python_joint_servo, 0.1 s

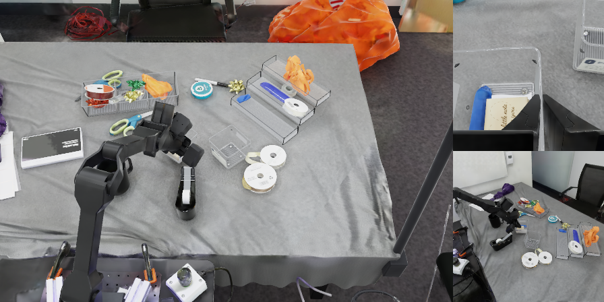R joints -17 129 89 -9 11 20, 532 -192 81, 55 -36 -75, -62 -78 -9, 0. Camera -362 -348 1176, 62 2 -78, 2 -100 -1
arm.servo_j([-0.291, 2.259, 1.550, -0.164, 0.186, 0.345])
arm.gripper.move(0.000)

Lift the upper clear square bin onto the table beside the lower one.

arm.servo_j([-0.292, 2.263, 1.552, -0.171, 0.183, 0.345])
